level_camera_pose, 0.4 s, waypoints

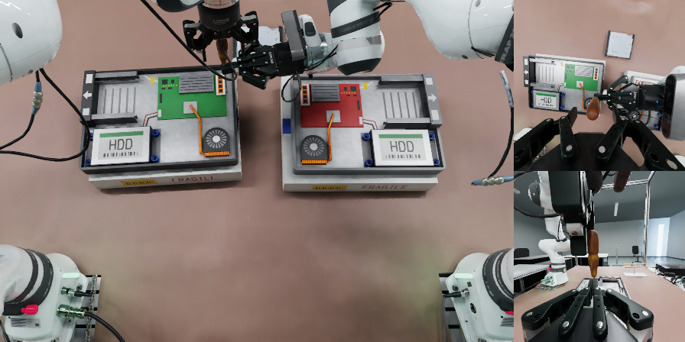R -72 783 546, -99 3 -16, -16 0 99, 4. L -72 710 530, -1 100 -1, 99 1 17, 75. Camera 1042, 0 94 35, 100 0 0
R482696387401503484484500599004 L482678382499600499599501517075

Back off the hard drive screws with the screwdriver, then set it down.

R484691383402505483483500599000 L482678382499600500599501517075
